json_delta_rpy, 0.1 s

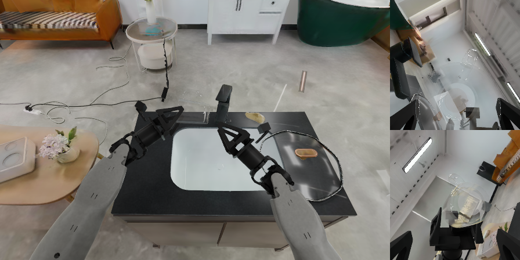R 536 -19 219, 66 69 30, 48 -9 -87, 89. L 593 109 226, 55 -80 24, -49 -8 87, 81. Base. Head 0 50. Camera 161 61 664, 64 0 -77, 0 -100 0

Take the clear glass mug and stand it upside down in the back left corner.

{"right": {"position": {"x": 0.1, "y": 2.7, "z": 0.7}, "rotation": {"roll": 0.4, "pitch": -0.1, "yaw": 0.2}, "grip": 1.00}, "left": {"position": {"x": -1.2, "y": -0.1, "z": 0.0}, "rotation": {"roll": -0.8, "pitch": 0.1, "yaw": 0.4}, "grip": 0.45}}
